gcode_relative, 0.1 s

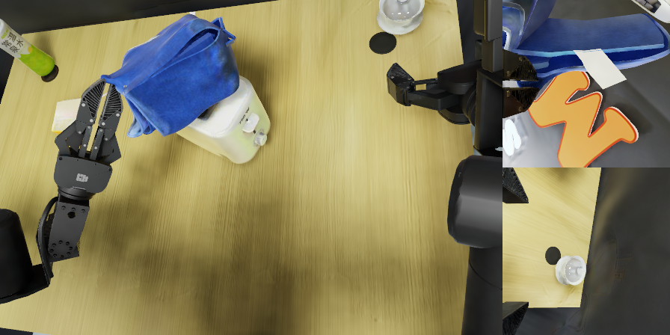R 476 -331 214, 77 21 -60, 25 -97 -2, 108. L 396 133 320, 85 -39 35, 2 69 73, 9. Camera 147 -209 712, 29 26 -92, 8 -96 -25

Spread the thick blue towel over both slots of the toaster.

T2 G91 G1 X-2.4 Y-7.7 Z-0.9 A0.4 B-0.1 C0.5 S0.0
